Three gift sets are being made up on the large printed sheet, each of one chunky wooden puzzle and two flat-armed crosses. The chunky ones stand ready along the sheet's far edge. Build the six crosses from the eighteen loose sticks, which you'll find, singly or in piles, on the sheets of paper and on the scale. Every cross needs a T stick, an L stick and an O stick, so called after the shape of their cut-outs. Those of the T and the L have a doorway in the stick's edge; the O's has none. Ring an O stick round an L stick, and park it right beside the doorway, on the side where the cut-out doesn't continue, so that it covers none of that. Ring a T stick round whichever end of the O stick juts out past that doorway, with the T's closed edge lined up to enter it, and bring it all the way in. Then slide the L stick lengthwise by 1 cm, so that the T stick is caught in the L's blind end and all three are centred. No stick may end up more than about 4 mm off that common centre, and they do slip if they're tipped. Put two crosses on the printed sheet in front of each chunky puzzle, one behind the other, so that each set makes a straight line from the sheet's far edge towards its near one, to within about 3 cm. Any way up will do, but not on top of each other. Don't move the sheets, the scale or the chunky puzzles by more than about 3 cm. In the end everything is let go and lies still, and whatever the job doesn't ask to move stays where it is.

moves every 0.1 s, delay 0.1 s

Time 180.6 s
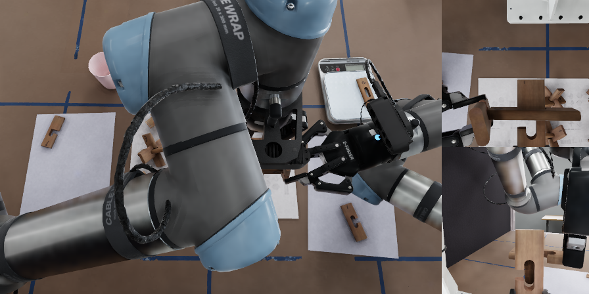C570 R528637290405516472472501596028 L515630300500600495400500500028

R498501498501507505490
R497500498501509506490
R497500498501510506490
R497500498501510506490
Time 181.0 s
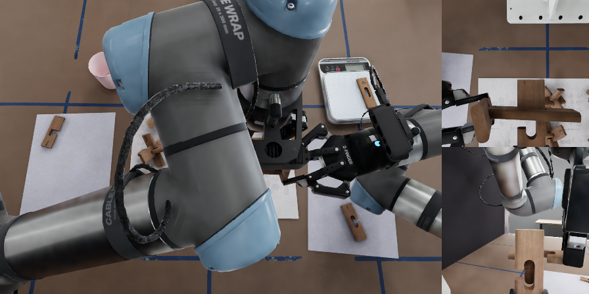C570 R527637290404514476476500597028 L514630300500600495400500500028

R497500498501510506490
R497500498501508505490
R498500499500507504490
R499500499500504503490
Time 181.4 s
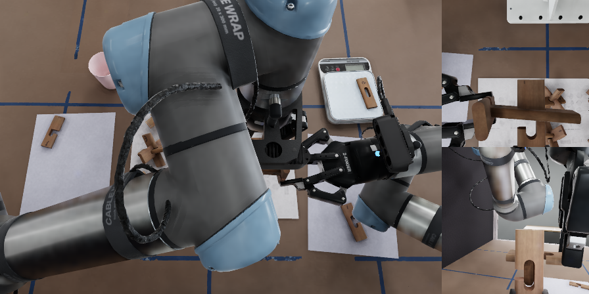C570 R526637289401509485485498599028 L514630300500600495400500500028

R499499499500503502490
hold
hold
hold
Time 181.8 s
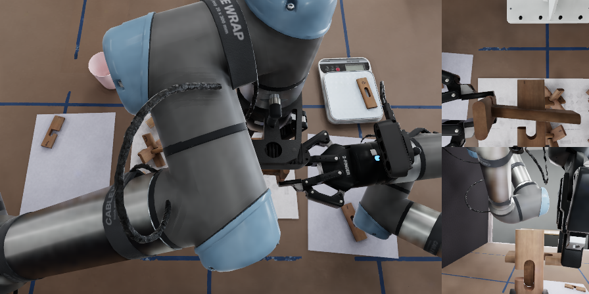C570 R526637289401507488488497599028 L514630300500600495400500500028

hold
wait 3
R500501500500502501490
R499500500500504502490
R498500500500509504490
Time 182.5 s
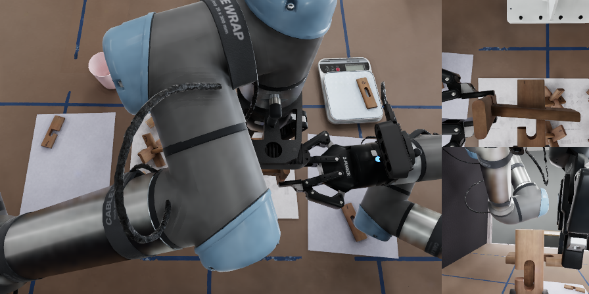C570 R526637289401506489489497599028 L515630300500600495400500500028

R497499500501514506490
R495499501501514506490
R493499501501513506490
R488500502501507504490
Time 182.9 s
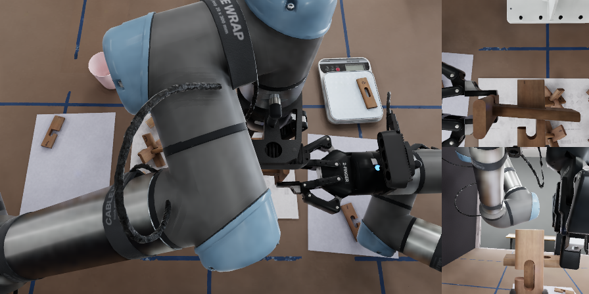C570 R525637289400502498498497600028 L515630300500600495400500500028

R484500503500502502490
R483500503
R483501504500497500490
R486501502
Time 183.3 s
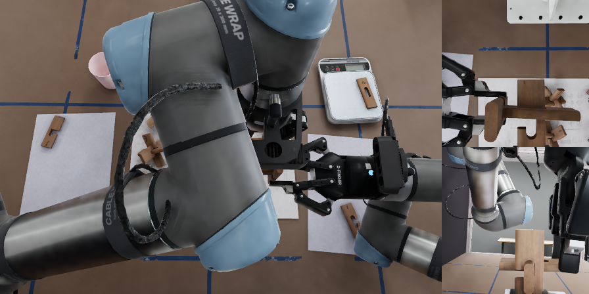C570 R522637289400499502502496600028 L514630300500600495400500500028

R489500502
R491500502
R492500502
R493500501
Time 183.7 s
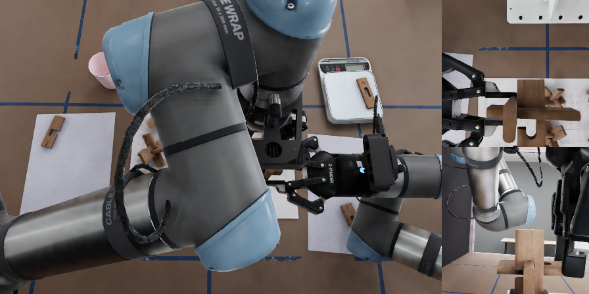C570 R519637290400499500500496600028 L514630300500600495400500500028

R493500501
R495500501
R496500500
R498500500
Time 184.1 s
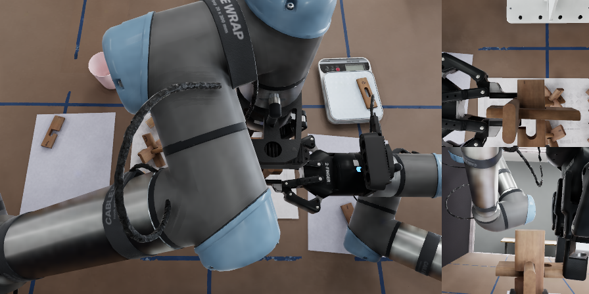C570 R517637290400500500500496600028 L514630301500600495400500500028

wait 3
R497500500500500499490
R495500500500500497490
R492500500500500495490
R489500500500500493490
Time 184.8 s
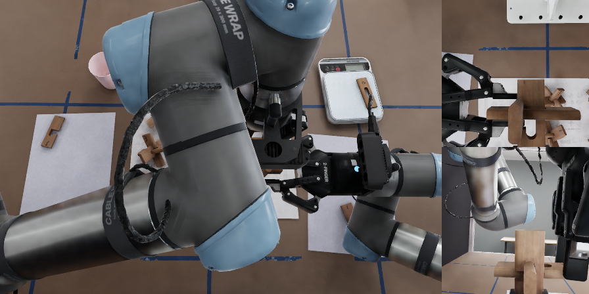C570 R516637290400501500500496600028 L514630300500600495400500500028

R491500500500500493490 L500500499
R494500501500500495490
R497499501500500497490 L500500496
R499499501 L500500494
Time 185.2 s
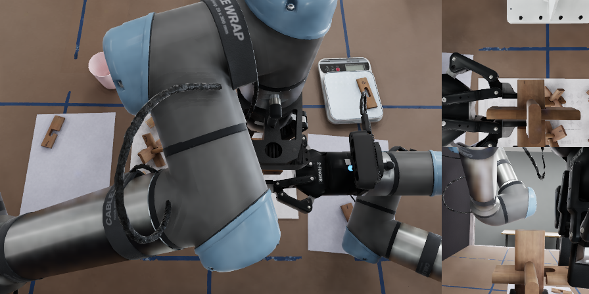C570 R514637290400506500500496600028 L514630300500600495400500500028

L500500492
L501500491
R500499502 L501500492
R501499502 L500500494
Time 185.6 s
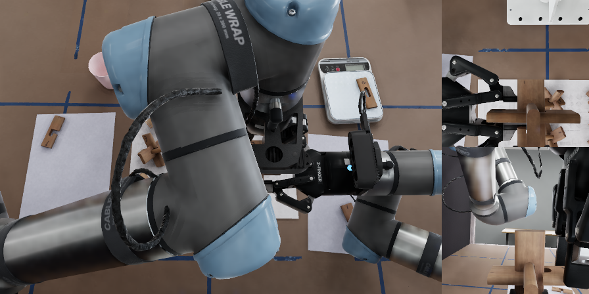C570 R514637290400507500499496600028 L514630299500600495400500500028

R501499502500500500514 L500501496
R501499502500500500513 L500501498
R501499501500500500513
R500499501500500500513
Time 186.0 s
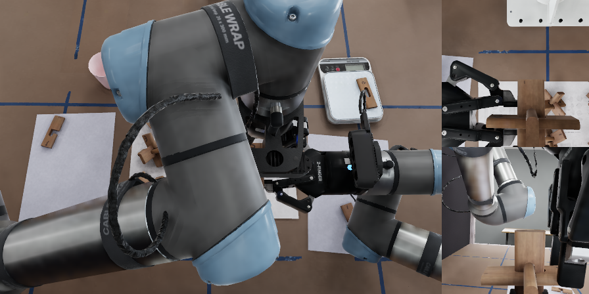C570 R514637290400507500499496600028 L515630298500600495400500500028

R500499501500500500511
hold
hold
hold
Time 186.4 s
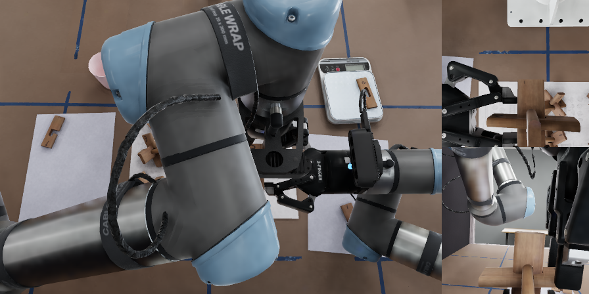C570 R514637290400507500500496600041 L515630298500600495400500500028

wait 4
R505500500
R509500500
R518498500500500498500
R525496500500500497500
R522490499500501489484
R518484499500501482484
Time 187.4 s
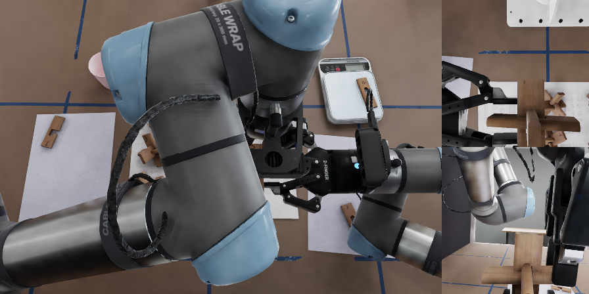C570 R517636290400508500499496600040 L515630298500600495400500500028

R511482499500502480484
R507482499500502480490
R505487499500501485495
R503491499500501490500
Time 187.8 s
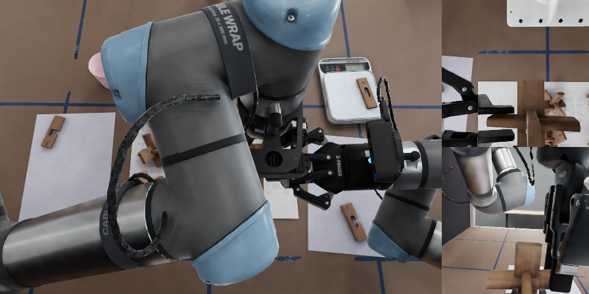C570 R520632290403523501500496600024 L514630298500600495400500500028

R502495499500500494476
R501498500500500497476
R501499500500500499476
hold
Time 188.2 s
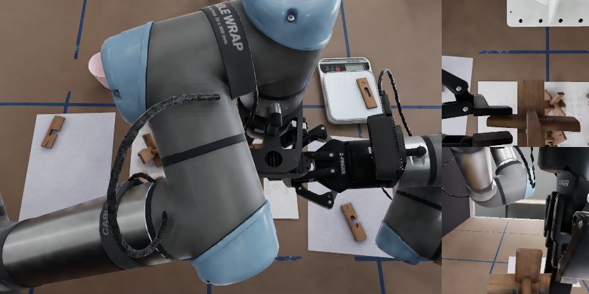C570 R521630290404529501500496600018 L514630298500600495400500500028

R501500500500500500488
R501500500500500500491
R500500500500500500491
R500500500500500500491
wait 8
L500500499500500500518
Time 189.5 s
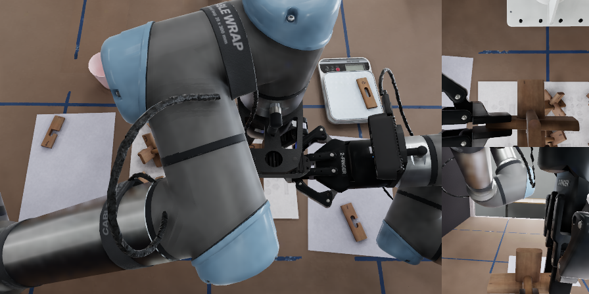C570 R521630290404529501500497600010 L514630298500600495400500500028

L500499499500500500518
L500498500500500500518
L500496501500500500518
L500488504500500500518
